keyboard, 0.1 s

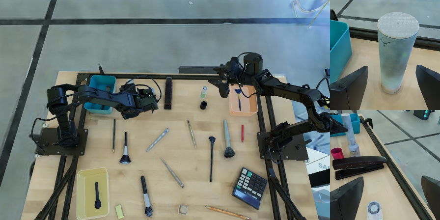R 218 876 569, -82 42 38, 41 -3 91, 62. L -161 963 537, -14 55 82, 99 0 17, 52. Camera 1046, 0 91 41, 100 0 0

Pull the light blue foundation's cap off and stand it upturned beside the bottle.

L> d1 r6 s5 z11
